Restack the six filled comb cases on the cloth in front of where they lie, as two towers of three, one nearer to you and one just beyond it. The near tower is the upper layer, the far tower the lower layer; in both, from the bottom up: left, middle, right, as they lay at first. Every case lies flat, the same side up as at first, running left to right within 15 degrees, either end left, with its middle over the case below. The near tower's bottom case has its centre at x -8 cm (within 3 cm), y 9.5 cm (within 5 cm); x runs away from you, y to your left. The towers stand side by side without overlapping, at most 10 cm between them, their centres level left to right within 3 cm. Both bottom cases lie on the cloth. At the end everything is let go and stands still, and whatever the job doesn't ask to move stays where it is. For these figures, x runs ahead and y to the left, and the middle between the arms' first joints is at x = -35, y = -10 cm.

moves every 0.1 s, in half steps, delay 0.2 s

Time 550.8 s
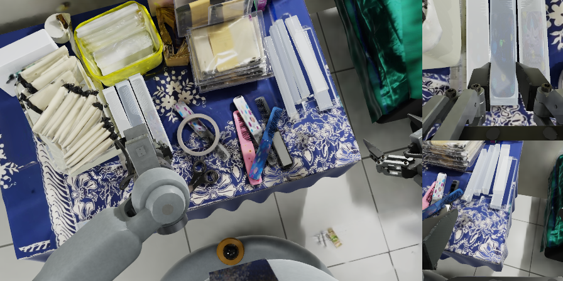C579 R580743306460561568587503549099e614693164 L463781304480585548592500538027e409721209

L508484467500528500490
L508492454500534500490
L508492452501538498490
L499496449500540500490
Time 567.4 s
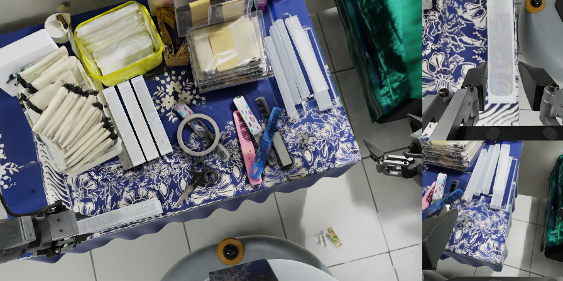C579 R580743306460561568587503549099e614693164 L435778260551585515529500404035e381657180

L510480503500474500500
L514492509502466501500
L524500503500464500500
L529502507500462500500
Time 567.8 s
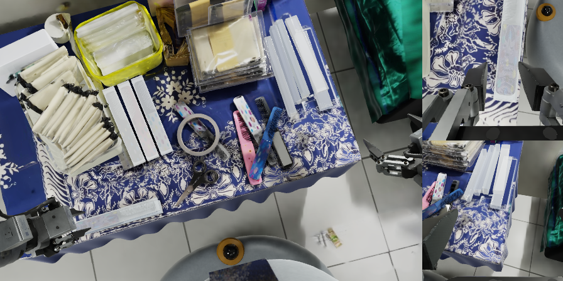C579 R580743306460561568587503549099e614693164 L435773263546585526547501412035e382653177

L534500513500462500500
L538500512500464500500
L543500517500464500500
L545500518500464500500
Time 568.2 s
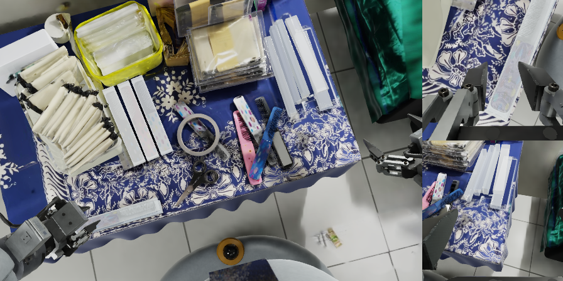C579 R580743306460561568587503549099e614693164 L440774266536585539570503429035e382653177

L545498522500466500500
L545500524500466500500
L544500528500464500500
L542500528500464500500
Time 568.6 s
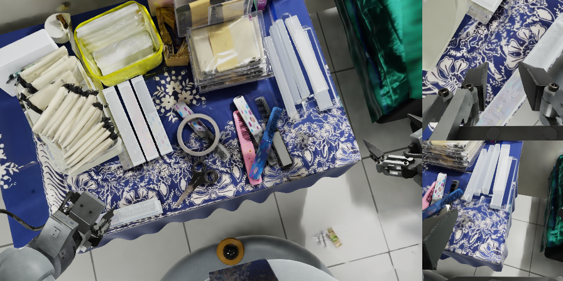C579 R580743306460561568587503549099e614693164 L447773272523585548587505450035e381660182

L539500531500464500500
L534500533500464500500
L529504534502464501500
L526506537502464501500e530604545
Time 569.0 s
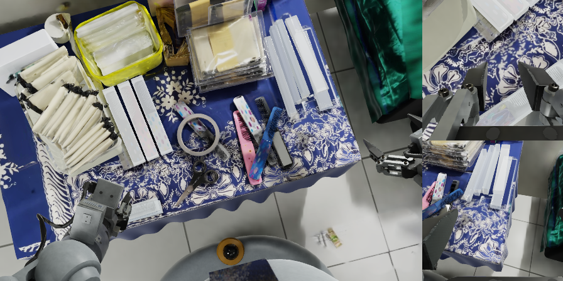C579 R580743306460561568587503549099e614693164 L453774279508585552597505476035e382676191

L520514538499464502500e538606545
L511520539499462502500
L505524539499462502500
L501526538497462501500
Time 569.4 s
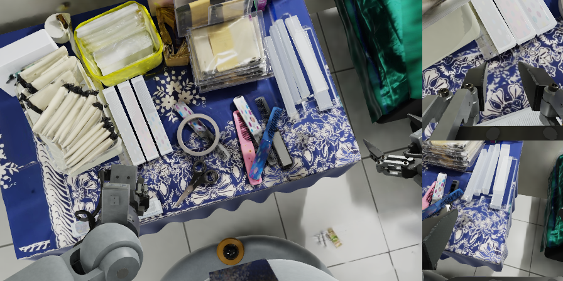C579 R580743306460561568587503549099e614693164 L458776287493584553600506503035e388695201

L499518523497478501500
L495516522499480502500
L489514522499476502500
L497516524499478502500
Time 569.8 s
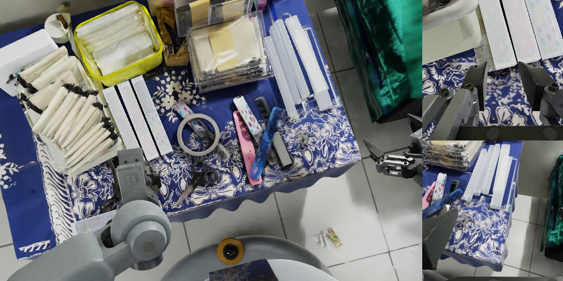C579 R580743306460561568587503549099e614693164 L458779294482585550597507523035e397708208

L493512515499486502500
L496510511498488499500
L490506512497488501500
L493506515499488502500
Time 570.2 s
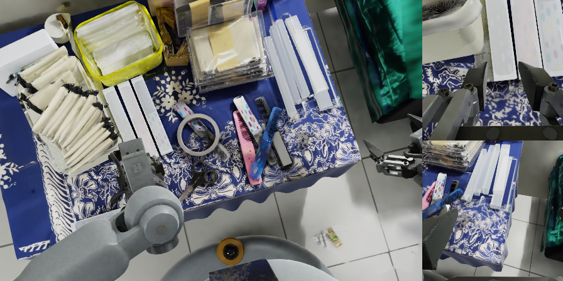C579 R580743306460561568587503549099e614693164 L458781297476585547594508534035e402713212

L495504509499492502500
L497510503
L495512503
L497512503
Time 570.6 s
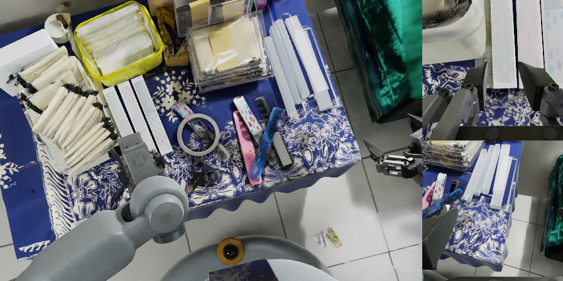C579 R580743306460561568587503549099e614693164 L457782300473585546592508539035e404715214

L500508500
L501506498
L501504496
L501504496
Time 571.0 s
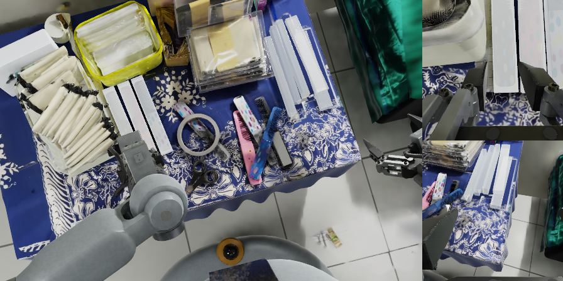C579 R580743306460561568587503549099e614693164 L456783300473585546592508539035e404716215

L501502496
L501502496
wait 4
L500504500
L501506503
L499508502
L499510502
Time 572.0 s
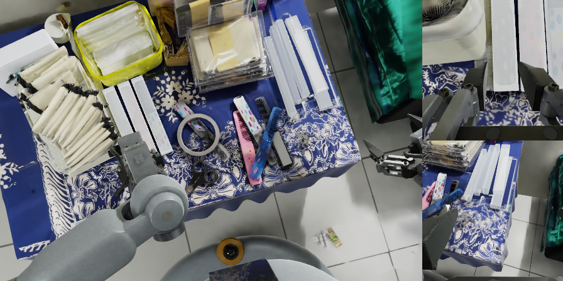C579 R580743306460561568587503549099e614693164 L457784300473585545592509539035e404716215

L496510499
L494510498
L494506498
L496504499
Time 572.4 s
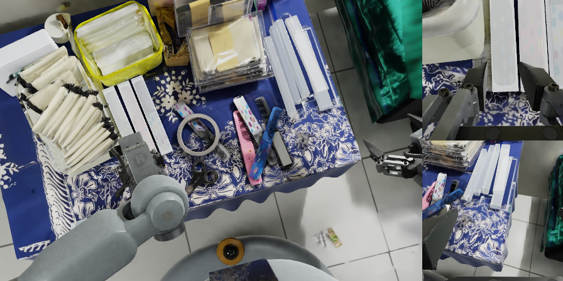C579 R580743306460561568587503549099e614693164 L457786300473585545592508539035e404716214

hold
hold
L499506502500498500493
L499512504500496500493
L499512502500496500495
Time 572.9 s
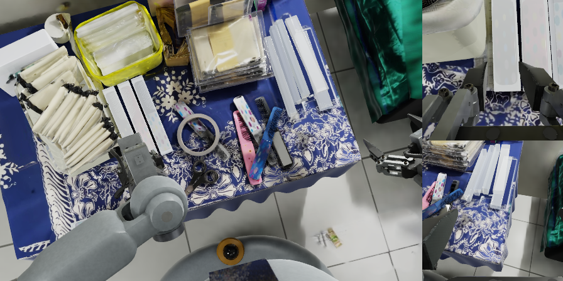C579 R580743306460561568587503549099e614693164 L456786300472585545591509540033e404716214

L498506499
hold
L500500500500500500471
L500498500500500500471
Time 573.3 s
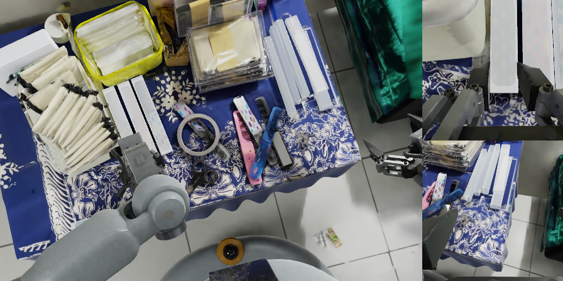C579 R580743306460561568587503549099e614693164 L456788300472585545591509541029e405717214

L500498500500500500474
L499498502500500500474
L499498502500500500474
hold
L500486500
L500474500
L504464499503504499490
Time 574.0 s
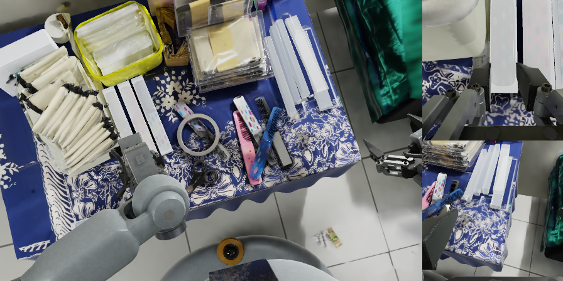C579 R580743306460561568587503549099e614693164 L456787300472585544591509541027e405716214

L510464495503508499490
L509474486501518498490
L507484483501526498490
L501494475500534500490
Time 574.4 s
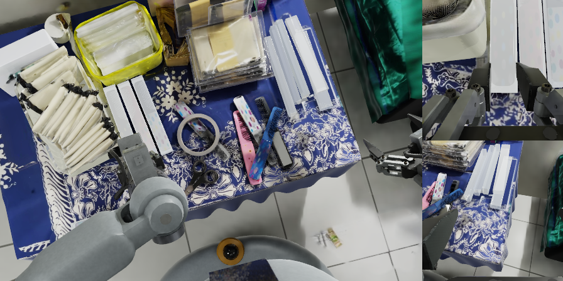C579 R580743306460561568587503549099e614693164 L458781298476585547593508535027e401713212

L502496473501540498490
L492496470501542498490
L488496471501540498490
L482498469501540498490
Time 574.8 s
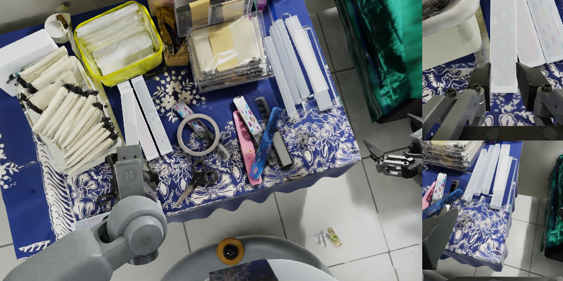C579 R580743306460561568587503549099e614693164 L457780293490585552599506509027e392702205

L478498470501540498490
L468500469498540499490
L465500470498540499490
L456500472500538500490
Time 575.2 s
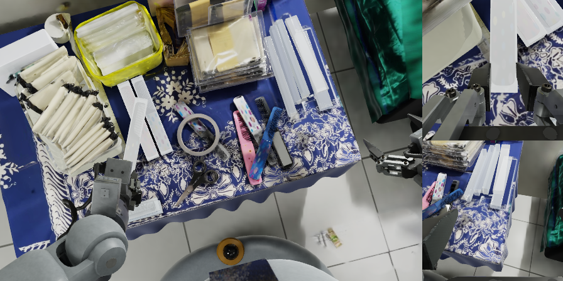C579 R580743306460561568587503549099e614693164 L453780287508585552598504479027e384684195

L453504471498538499490
L450504472498538499490
L445502475500538500490
L445504475498538499490
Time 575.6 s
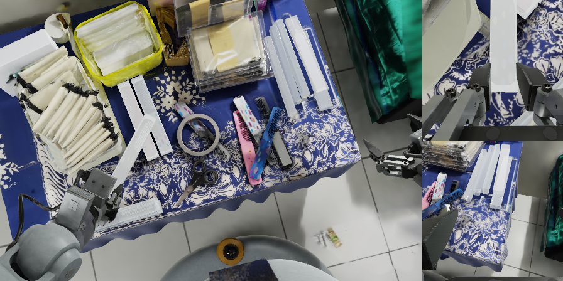C579 R580743306460561568587503549099e614693164 L446780281524585548587503451027e381669187

L444504476497538501490
L445502481499538502490
L447502483500538500490
L450504487498538499490
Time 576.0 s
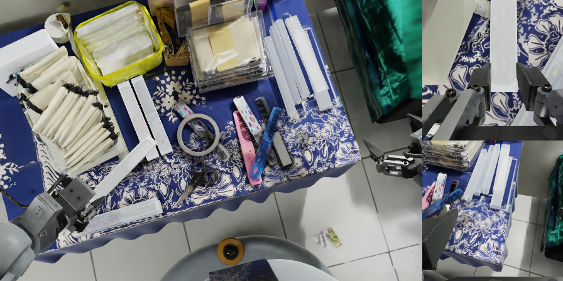C579 R580743306460561568587503549099e614693164 L437780276538585538569502427027e380662183

L451506489497538501490
L462508494499538502490
L470512495500538500490
L482518498500528500490
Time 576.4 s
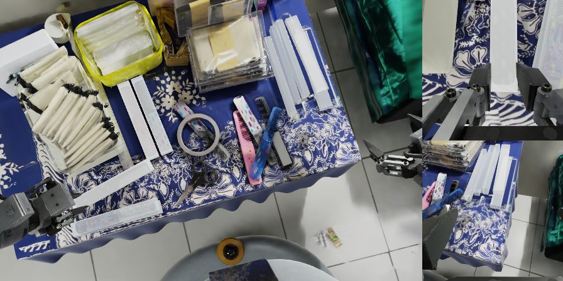C579 R580743306460561568587503549099e614693164 L430781272547585524545500411027e380663184

L484522503499516502490
L493520502497512501490
L494510500
L496510501
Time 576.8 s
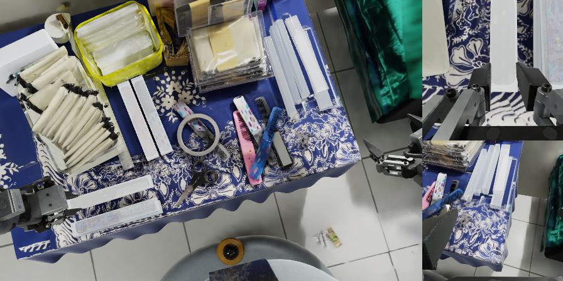C579 R580743306460561568587503549099e614693164 L428784272551585515530499405027e380667188

L496512499
L498516499
L497516497
L497514497
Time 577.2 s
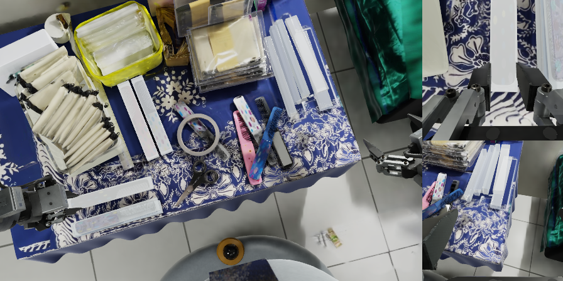C579 R580743306460561568587503549099e614693164 L428786272551585515529499404027e380669189

L499508497
L498504499
hold
hold
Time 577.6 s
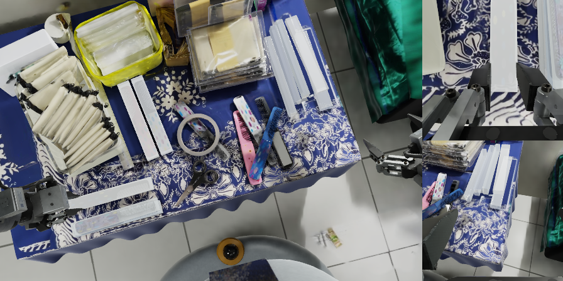C579 R580743306460561568587503549099e614693164 L427788272550585515529499404027e380669190

hold
hold
L500502500500500500514
L501500498500500500509
L501500498500500500507
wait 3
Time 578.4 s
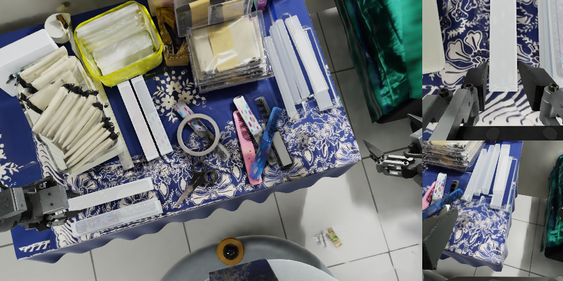C579 R580743306460561568587503549099e614693164 L428788272550585515529499404035e380669190

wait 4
L500486500
L500472500
L501464504502492501500
L502466507503484499500
L512474508501474498500
L518482510500466500500
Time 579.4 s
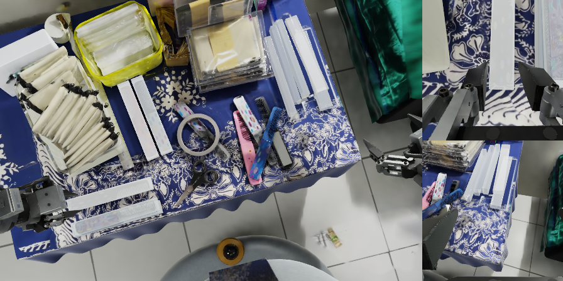C579 R580743306460561568587503549099e614693164 L427782272549585518535500406035e380665187

L532490512500464500500
L540496512499464497500
L550498513499464497500
L550498515500464500500
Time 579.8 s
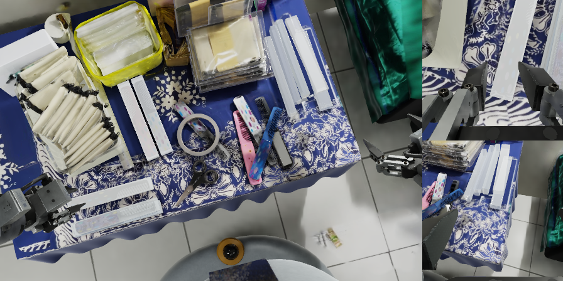C579 R580743306460561568587503549099e614693164 L432780275543585531559500419035e380662184

L557498518501464498500
L562498521499464497500
L562498523499464497500
L563496526501466498500
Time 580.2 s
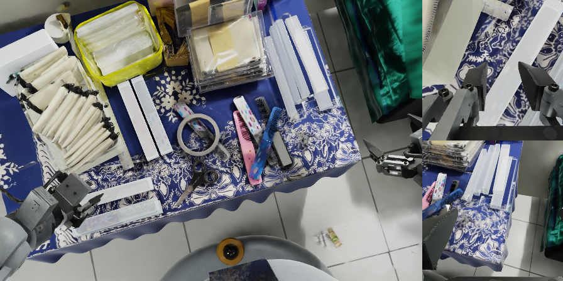C579 R580743306460561568587503549099e614693164 L440781280532585542579500439035e380666186

L561496527501466498500
L560496529501464498500
L555496532501464498500
L553496531501464498500e526590537
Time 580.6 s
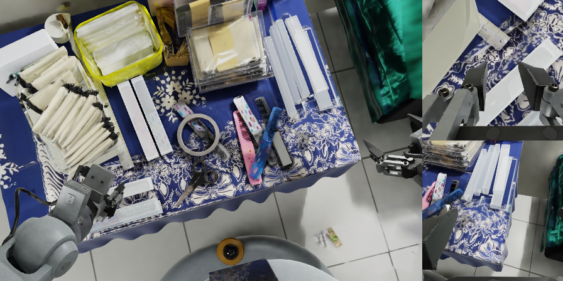C579 R580743306460561568587503549099e614693164 L451781286519585549593500463035e382677192

L544498533500464500500e532592539
L543500530501464498500
L534500533501464498500
L527504534501462498500
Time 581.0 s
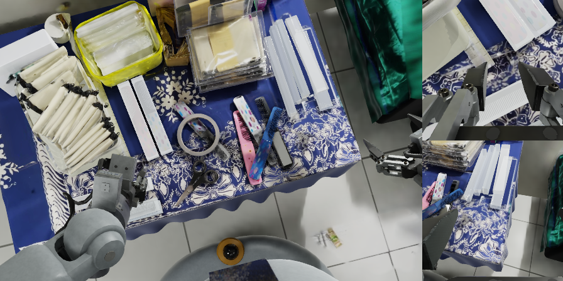C579 R580743306460561568587503549099e614693164 L460780292506585552599500489035e388694200

L516504536500462500500
L511508531500462500500
L504504522500478500500
L501506517498480499500
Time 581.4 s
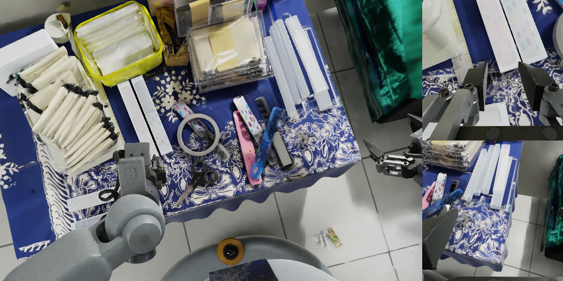C579 R580743306460561568587503549099e614693164 L464781298491585552599500517035e397709208

L493504521500474500500
L502504521501476498500
L495506515500480500500
L495504517500482500500
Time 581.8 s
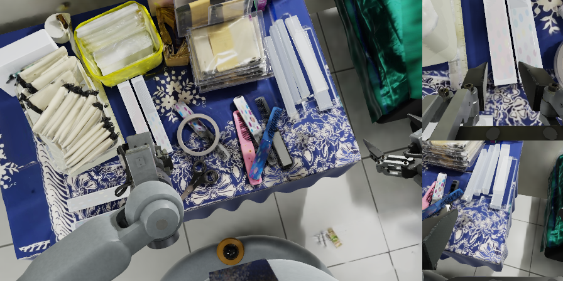C579 R580743306460561568587503549099e614693164 L465782302484585550595500531035e404716212

L496502511500488500500
L497508510
L498512508
L498512506
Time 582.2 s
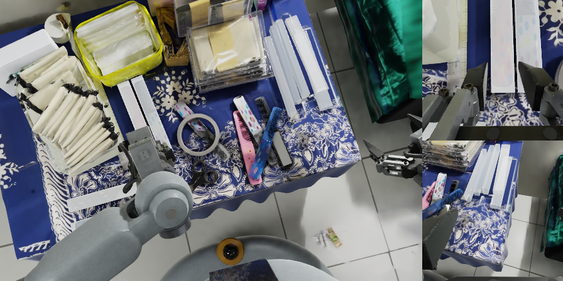C579 R580743306460561568587503549099e614693164 L464782304480585549592500539035e407719214

L499506502
hold
hold
hold
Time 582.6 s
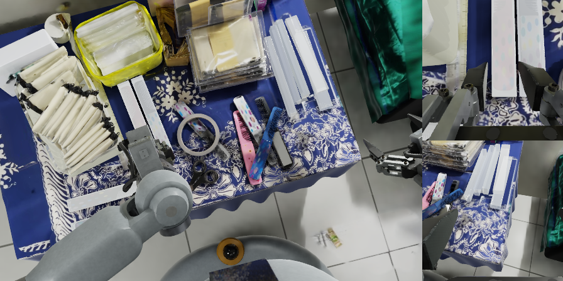C579 R580743306460561568587503549099e614693164 L464784304479585549592500540035e408719214

L499504502
L499506502
L497508501
L498510499
L498512499
L500512500
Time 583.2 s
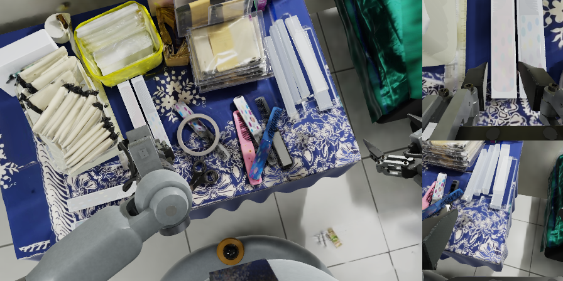C579 R580743306460561568587503549099e614693164 L464785305480585549592499539035e408719214

L500506500
hold
hold
hold
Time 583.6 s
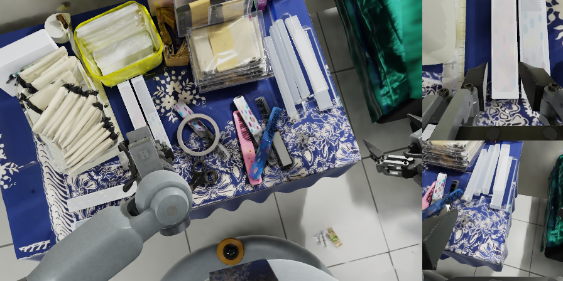C579 R580743306460561568587503549099e614693164 L463786305479585549592500540035e408719214

L500506500500500500493
L499512502500500500493
L497512501500500500495
L498506499
hold
L498500499498500499471
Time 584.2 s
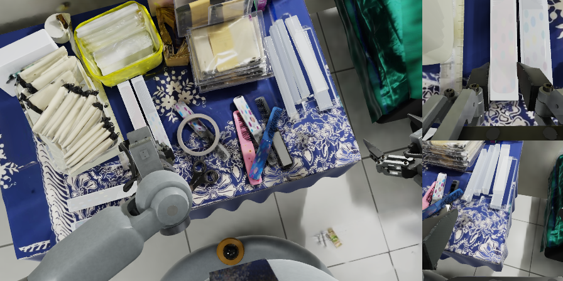C579 R580743306460561568587503549099e614693164 L464788305480585549592499539029e408720214

L498500499500500500471
L497500501500500500474
L500500500500500500474
L500500500500500500474
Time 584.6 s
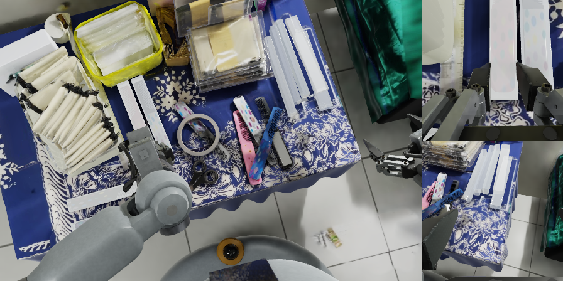C579 R580743306460561568587503549099e614693164 L463788305480585549592499540027e408719214

hold
L500486500
L500474500
L503462499500504500490
L504458493500508500490
L505468485502518501490
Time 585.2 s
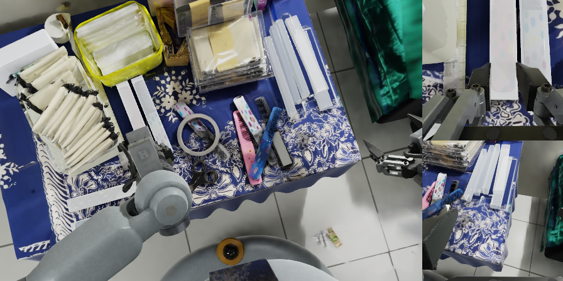C579 R580743306460561568587503549099e614693164 L463785304480585548592500539027e406718213

L506480481503526499490
L503490471500534500490
L501492471500540500490
L493494469502540501490
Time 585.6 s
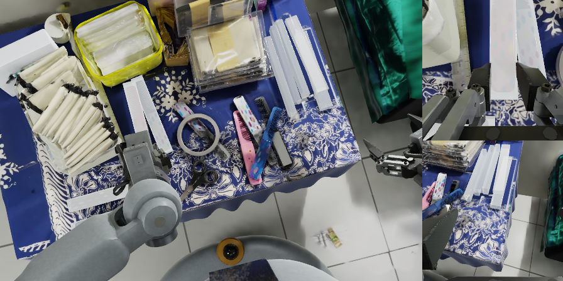C579 R580743306460561568587503549099e614693164 L464781300489585551598500522027e400711209

L487494469502540501490
L482496465500540500490
L472496468500540500490
L464498466500540500490
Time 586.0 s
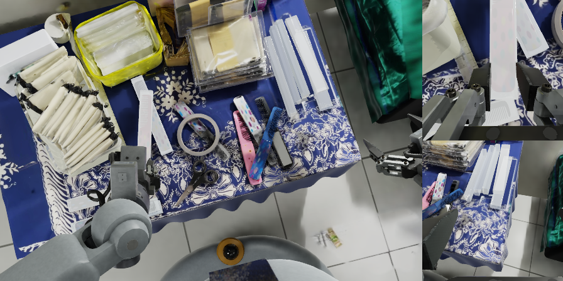C579 R580743306460561568587503549099e614693164 L462780293505585552600499492027e389697201

L460498467500538500490
L456500467499538502490
L449500468501538503490
L442502470499538502490
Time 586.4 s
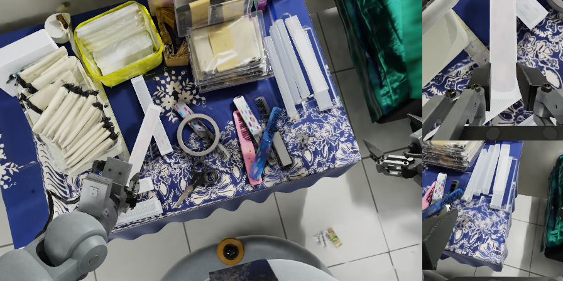C579 R580743306460561568587503549099e614693164 L455780286520585549593499464027e382679192

L441502469499538502490
L441502475501538503490
L441504473499538502490
L442502478499538502490
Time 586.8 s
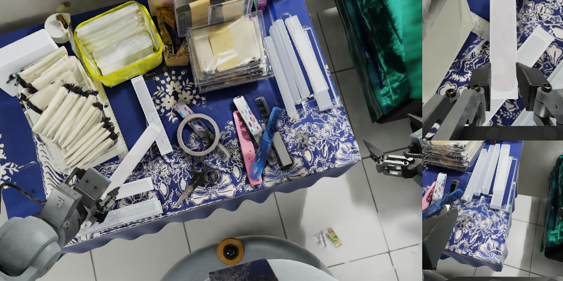C579 R580743306460561568587503549099e614693164 L445779280533585541578499438027e380667186

L441502482501536503490
L461502492502520501490
L466502494500522500490
L472500489500532500490
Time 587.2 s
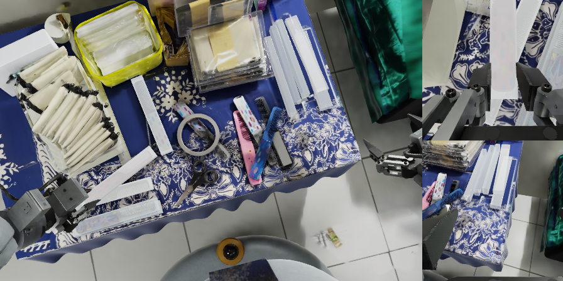C579 R580743306460561568587503549099e614693164 L435780275542585532562499422027e380663184

L469500499501520503490
L475502499501522503490
L483502493502534501490
L482502503502522501490
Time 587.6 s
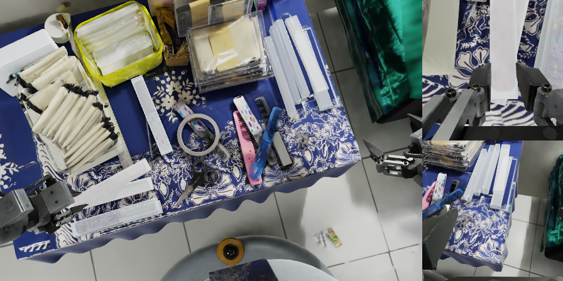C579 R580743306460561568587503549099e614693164 L431780272548585523545499411027e380663185

L488506505500514500490
L496510501500518500490
L496512505502512501490
L494512505
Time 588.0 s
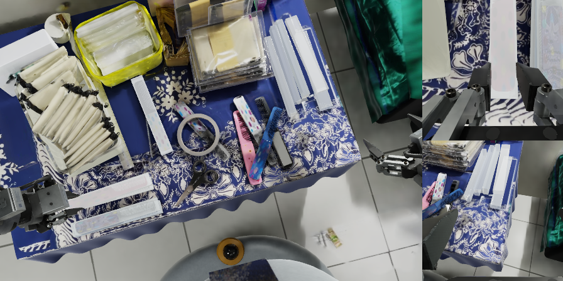C579 R580743306460561568587503549099e614693164 L430781272551585515530499405027e380666187

L497510501
L500512500
L500512500
L500508500
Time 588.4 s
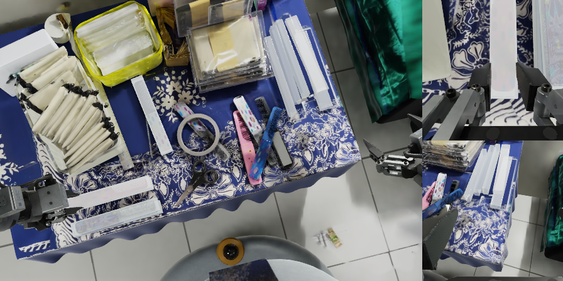C579 R580743306460561568587503549099e614693164 L429783273551585515529500404027e380668188

hold
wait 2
L500502500500500500514
L500500500500500500509
L500500500500500500507
